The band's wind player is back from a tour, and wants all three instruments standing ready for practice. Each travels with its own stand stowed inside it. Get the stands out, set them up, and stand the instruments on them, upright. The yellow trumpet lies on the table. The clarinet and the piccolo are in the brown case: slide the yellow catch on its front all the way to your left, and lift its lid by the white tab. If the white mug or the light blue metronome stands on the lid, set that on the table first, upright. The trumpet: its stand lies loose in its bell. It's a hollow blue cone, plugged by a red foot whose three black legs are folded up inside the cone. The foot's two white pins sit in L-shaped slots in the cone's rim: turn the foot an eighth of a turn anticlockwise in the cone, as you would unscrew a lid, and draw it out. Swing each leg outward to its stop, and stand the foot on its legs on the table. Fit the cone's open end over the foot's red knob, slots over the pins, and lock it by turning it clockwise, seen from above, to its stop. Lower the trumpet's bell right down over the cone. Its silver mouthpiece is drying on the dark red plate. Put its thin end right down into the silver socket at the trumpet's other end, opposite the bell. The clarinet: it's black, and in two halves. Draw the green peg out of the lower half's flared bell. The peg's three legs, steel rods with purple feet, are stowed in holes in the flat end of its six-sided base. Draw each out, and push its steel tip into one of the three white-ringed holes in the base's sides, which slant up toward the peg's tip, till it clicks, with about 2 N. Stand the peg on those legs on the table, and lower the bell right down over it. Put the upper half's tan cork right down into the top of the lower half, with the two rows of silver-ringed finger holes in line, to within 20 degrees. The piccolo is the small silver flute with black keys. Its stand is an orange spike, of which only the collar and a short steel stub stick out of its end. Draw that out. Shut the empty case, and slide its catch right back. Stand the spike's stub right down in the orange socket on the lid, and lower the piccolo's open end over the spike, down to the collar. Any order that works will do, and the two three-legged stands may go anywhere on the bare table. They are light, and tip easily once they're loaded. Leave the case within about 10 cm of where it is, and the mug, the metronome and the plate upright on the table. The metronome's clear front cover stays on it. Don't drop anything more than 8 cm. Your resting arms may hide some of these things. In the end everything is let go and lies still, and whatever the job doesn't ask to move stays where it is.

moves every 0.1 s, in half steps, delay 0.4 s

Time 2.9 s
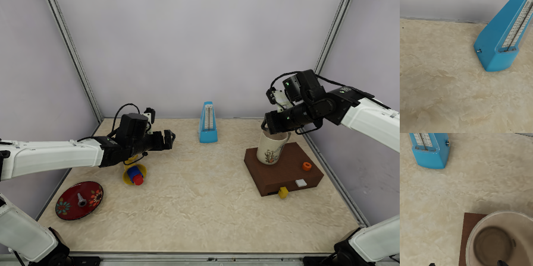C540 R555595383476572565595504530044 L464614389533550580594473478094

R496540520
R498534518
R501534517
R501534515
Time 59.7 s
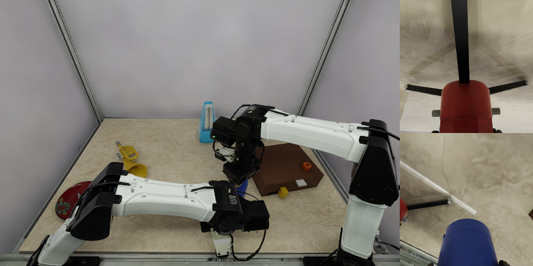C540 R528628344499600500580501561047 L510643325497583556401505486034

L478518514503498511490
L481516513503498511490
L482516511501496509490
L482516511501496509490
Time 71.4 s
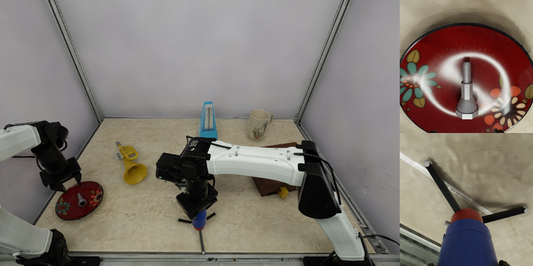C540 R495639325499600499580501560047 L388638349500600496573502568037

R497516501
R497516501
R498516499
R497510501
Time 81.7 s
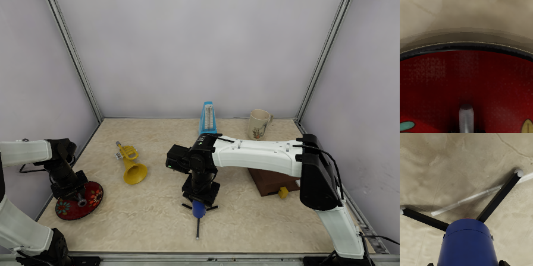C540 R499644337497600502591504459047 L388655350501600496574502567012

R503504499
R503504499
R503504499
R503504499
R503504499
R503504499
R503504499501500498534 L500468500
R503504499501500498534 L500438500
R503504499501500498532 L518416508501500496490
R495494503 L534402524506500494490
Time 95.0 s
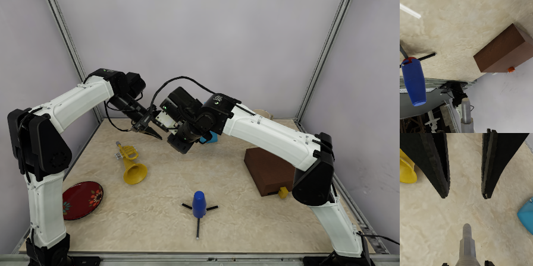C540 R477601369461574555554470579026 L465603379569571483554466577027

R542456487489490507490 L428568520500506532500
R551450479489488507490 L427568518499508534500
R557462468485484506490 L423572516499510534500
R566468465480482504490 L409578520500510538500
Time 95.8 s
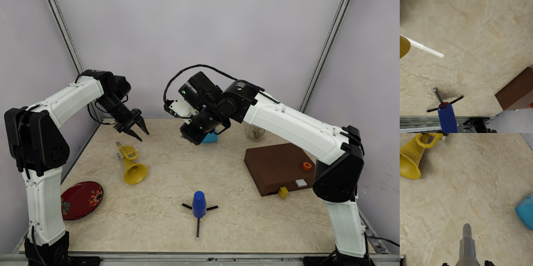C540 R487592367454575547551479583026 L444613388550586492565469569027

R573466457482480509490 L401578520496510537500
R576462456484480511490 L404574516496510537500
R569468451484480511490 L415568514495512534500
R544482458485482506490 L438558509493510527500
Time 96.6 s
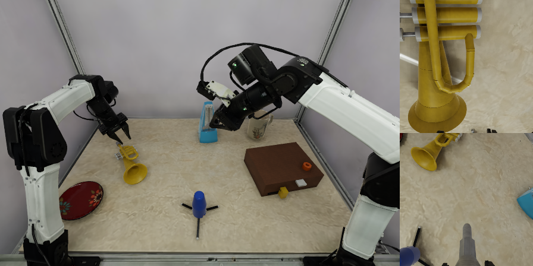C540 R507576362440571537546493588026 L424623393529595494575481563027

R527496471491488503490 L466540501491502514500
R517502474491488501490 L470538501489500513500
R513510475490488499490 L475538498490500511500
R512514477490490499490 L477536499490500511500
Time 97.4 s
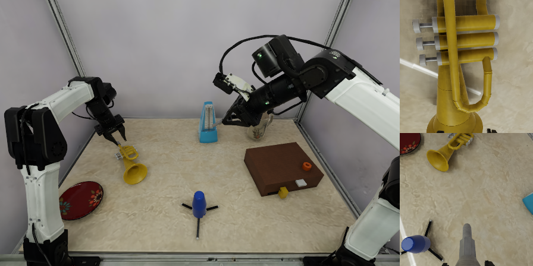C540 R513573358435569531542498591026 L420625395523597495578484560027

R504514480492492497490 L489522496492498506500
R502520482491492495490 L493510496
R501520484491492495490 L497500497
R499516483492492497490 L501496498
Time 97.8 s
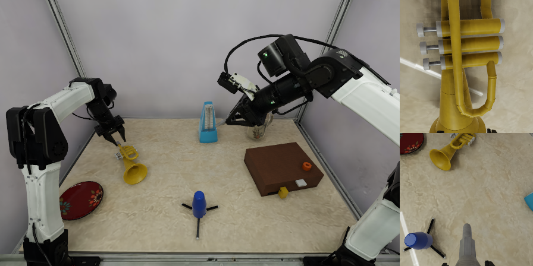C540 R515571357434568531541499591027 L418627395521597494579487560027

R501516485492494497490 L503496499
R499512491494496498490 L503496499
R500504494 L503496499
hold
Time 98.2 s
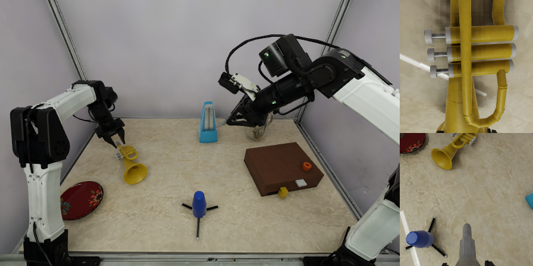C540 R516572356433569529540500592027 L417630395520598491579490561027

hold
hold
hold
L507512498
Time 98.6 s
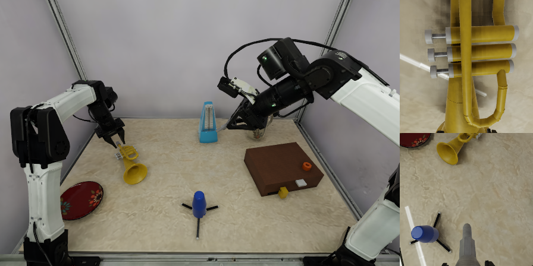C540 R516574355434570525538503592027 L417630395520598491579490561027

L512526496
L517540493499502502500
L518542497
L520534504506500500500
L518530508508500501500
L514518509509500499500
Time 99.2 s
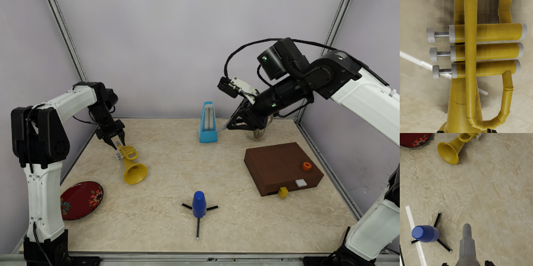C540 R516574355434570525538503592027 L417634393519597488579492561027

L513512511511500499500
L514510509509500499500
L515510507508500501500
L513504506508500501500
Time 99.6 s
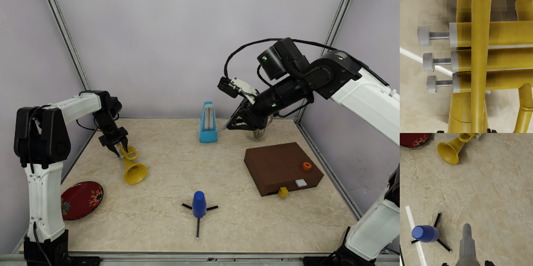C540 R516574355434570525538503592027 L419640392519597486579493561027

L513504506506500500500
L511506506506500500500
L511508504506500500500
L510508501
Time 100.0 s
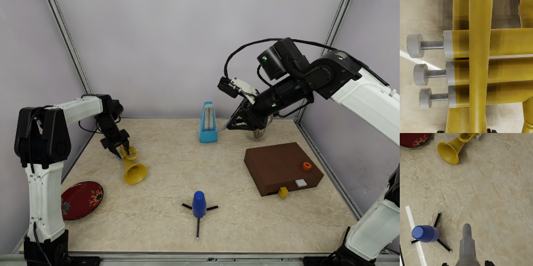C540 R516574355434570525538503592027 L420643392519597487579492561027

L509504503
L509496505506500500500
L509494505
L508494503
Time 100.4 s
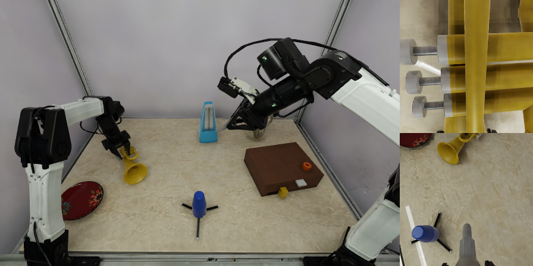C540 R516574355434570525538503592027 L420645392519597488579492561027

L508494501
L508494503
L506490502
L503488505
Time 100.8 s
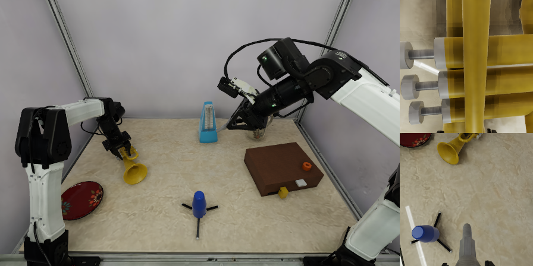C540 R516574355434570525538503592027 L420645393519598488579492561027

L499490502
L499492502
hold
hold
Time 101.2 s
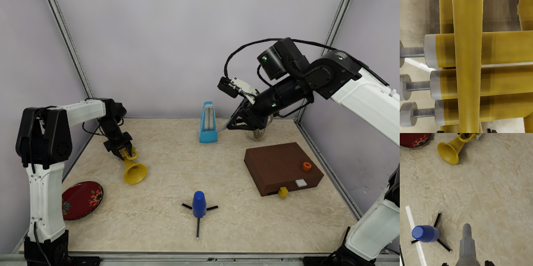C540 R516574355434570525538503592027 L421646393519598489579492561027

hold
hold
L498502499498500499473
L498502499498500499473
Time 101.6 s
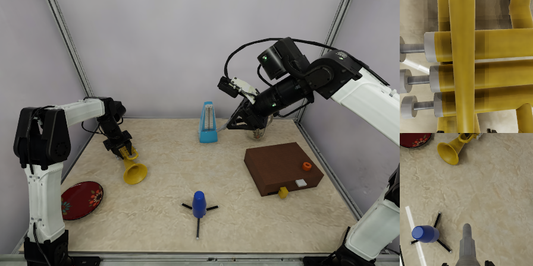C540 R516574355434570525538503592027 L421644393519598491579491561027

L498502499498500499486
L498502499500500500491
L500502500500500500491
L500502500500500500491
hold
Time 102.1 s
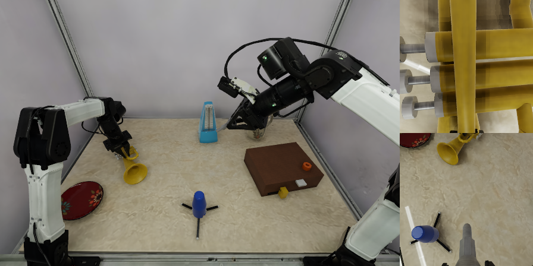C540 R516574355434570525538502592027 L421644393519598491579491561010

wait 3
L499472497
L499440496
L501410498
L503384503503502499491
L513394506510512501491
L523414501514520503491
L544452500525540508491
L566468505539560509491
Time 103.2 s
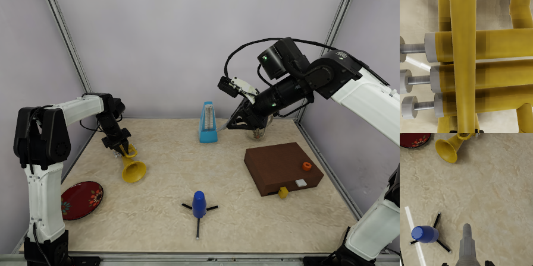C540 R516574355434570526538502592027 L421637394518598491579491561010

L580466514556574510491
L587462525567580508491
L587454537576580506491
L586448546580580506491
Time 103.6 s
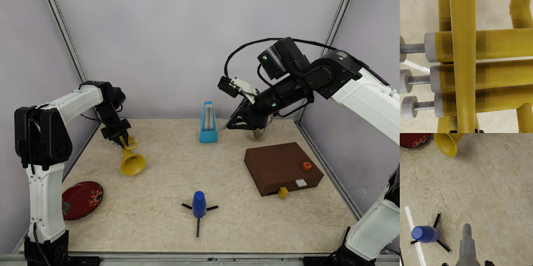C540 R516574355434570526538502592027 L426630393514599494586491550010

L588442546583578504491
L590436545585578505491
L594432540589576504491
L598430535592576503491
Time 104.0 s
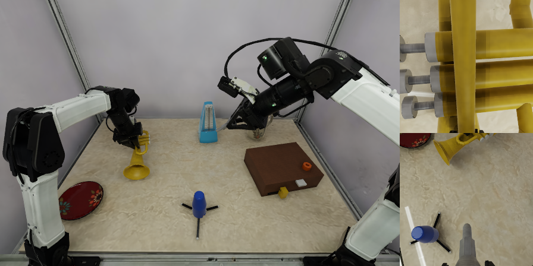C540 R516574355434570526538502592027 L439628390512598513598486511010

L598432528594576504491
L601430525596574503491
L601432519601572502491
L604432511603570501491
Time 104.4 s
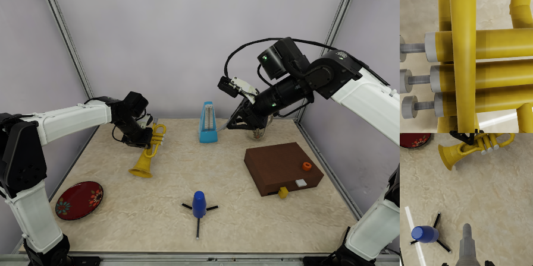C540 R516574355434570526538502592027 L451626387518592535595493471010

L603428501606568499491
L604426492606568499491
L597426482604564499491
L591424473602560498491
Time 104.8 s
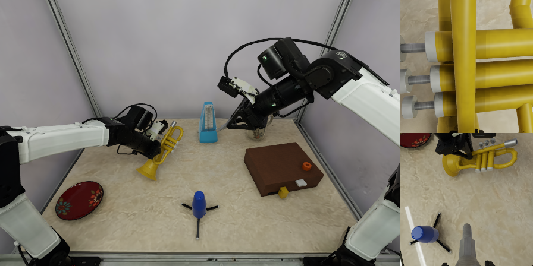C540 R516574355434570526538502592027 L462628381530579553578512438010

R485518506 L577422477589550494491
R469536511 L565416482577540490491
R461552515 L549414499558526484491
R459568516 L539412511544516481491
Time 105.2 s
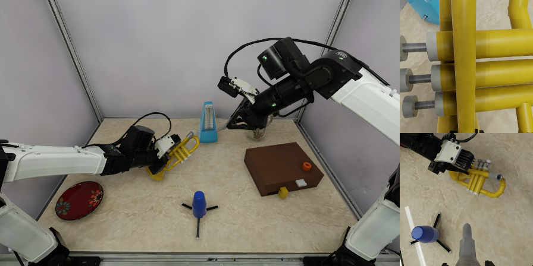C540 R516574355434570526538502592027 L473629373547559566552542426010

R463564511 L532412517535510478491
R467554510 L528418516530506478491
R474544508 L527424515526506479491
R482538504 L525428513524504478491
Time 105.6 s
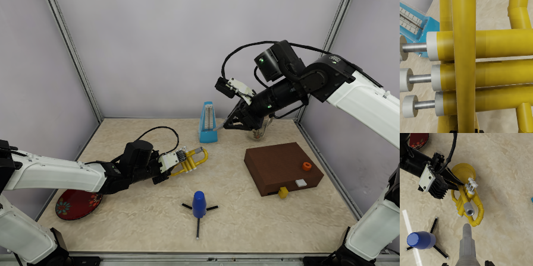C540 R513577357433569527539501592027 L477629368555548568538558428010

R487534502495498496490 L523432512522504480491
R489538501494498494490 L522438511519504481491
R490540499494498494490 L518448508516502484491
R491540497492498493490 L512456508513502487491
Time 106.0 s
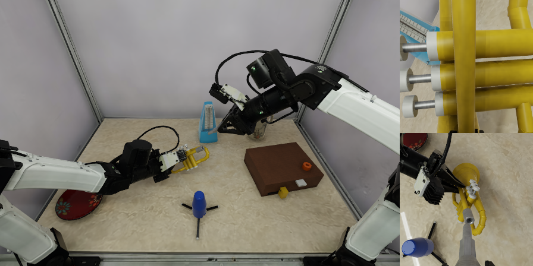C540 R510579358432568528539501592027 L478627369557545569538561430010

R492536497494498494490 L508466507508500490491
R492524497495498496490 L504478506504500493491
R496514499 L503488505
R498504499 L503496505
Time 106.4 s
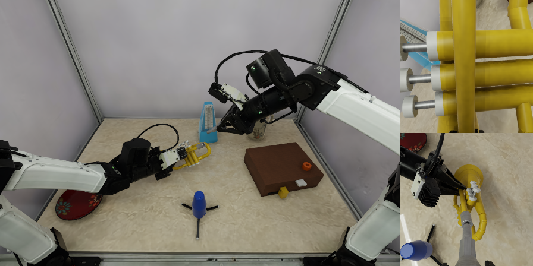C540 R510580358432567528539501592027 L480623369560538571540563433010

L501498504
L501500504
hold
hold
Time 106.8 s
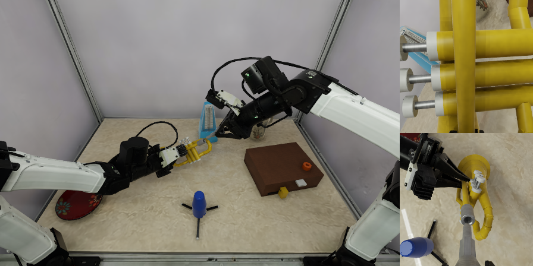C540 R509584358433570526538502592027 L480620370562533571541563435010

hold
L500506500
L500506500
L498508499
L498506499
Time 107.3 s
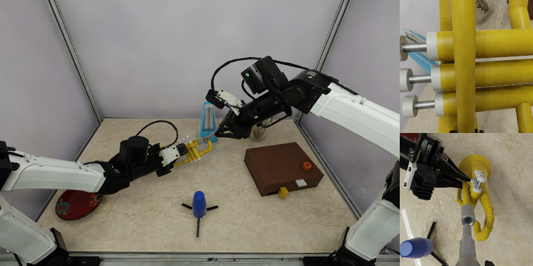C540 R509584358433570526538502592027 L481619370562533572542564435010

L498508499
L499508497
L499508497
L501508498
L498506499
L498506499
L498504499
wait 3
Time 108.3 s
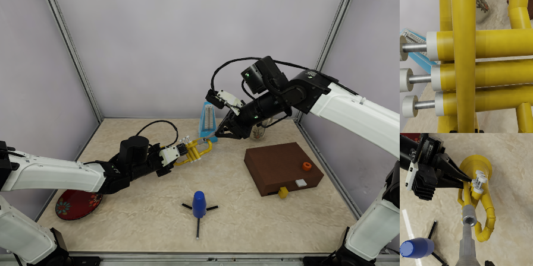C540 R509584358433570526538502592027 L481619370562533571541563435010

R503504503500498500490
R506506508501496503490
R506508508
R507508511504494506490
R509502511506492508490
R507494511508492509490
R506482506510494508490
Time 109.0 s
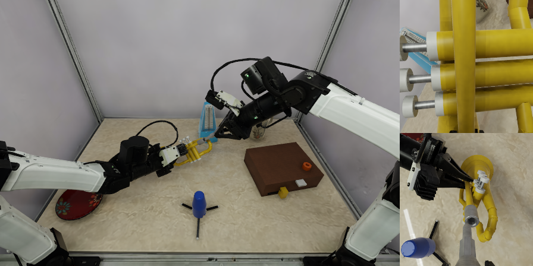C540 R508585358433570524537503593027 L481619370562533571542563435010

R506474502510496508490
R506474500511496506490 L501496503
R506476500509496505490 L502496501
R506476500509496505490 L502496501
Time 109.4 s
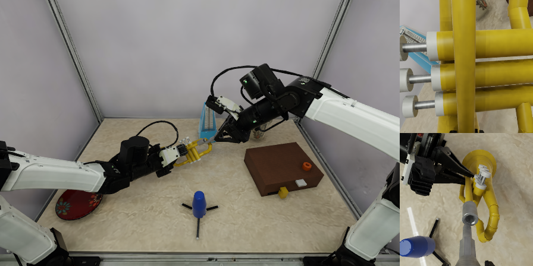C540 R508589359431570521535506593027 L480620370561534571541563434010

R506478500509498505490 L502496501
R508482501505500504490
R506490500
hold
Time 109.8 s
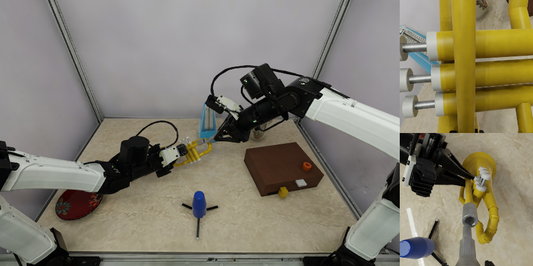C540 R508588359431569522534505594027 L480620370561534571541563434010

R499506502
R498506499
R498506499
R499506502
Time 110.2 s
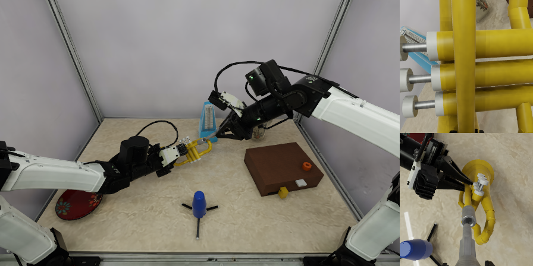C540 R509585359429566523533502594027 L481619370562533571542563435010

R500506500
R498506499
R498506499
R500506500
R499506502
R499506502
R499506502
R499504502
R499504502
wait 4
R500496500
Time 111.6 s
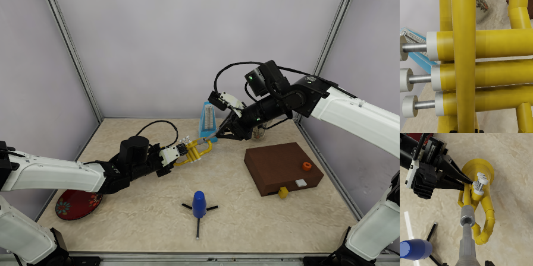C540 R509586359429566523533503594027 L481619370562533571542563435010

R496498499
R492498497
R492502499
R491504503502500501490
R491506503
R488506504
R486506504
R484506505
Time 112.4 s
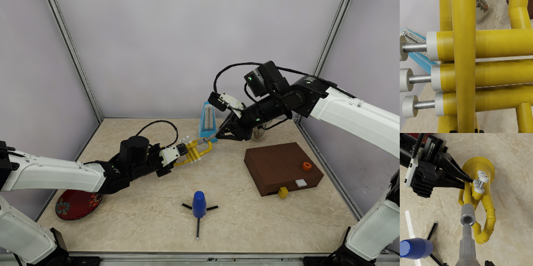C540 R509586359429567523534503594027 L481619370562533571542563434010

R481508506
R478510508
R478510508
R477512507
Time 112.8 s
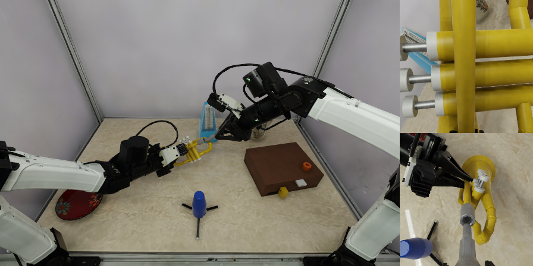C540 R509587359430568522534504594027 L481619370562533571542563434010

R472516508
R500500500500500500490
R500500500
L503496497
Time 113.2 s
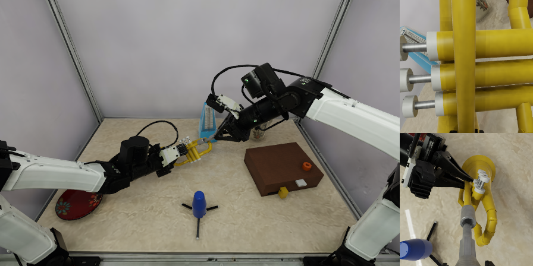C540 R508588360430568522534504594027 L480619370561534571542563434010

L503496497
R503496497 L503496499
R508490496 L503496497
R511486497502500501490 L503496497
R512482496 L503496499
R513478494503498503490
R516474491504498506490
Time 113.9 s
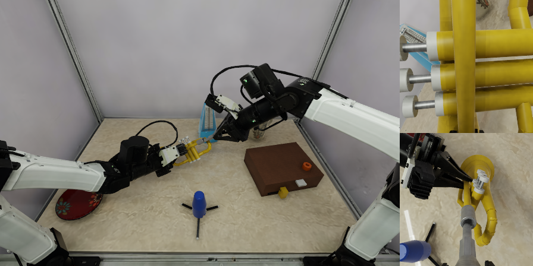C540 R508588360430568523534504594027 L480620370561534572542563434010

R516468491506498506490
R512468489506496506490
R510470489506496506490
R510472489506496506490
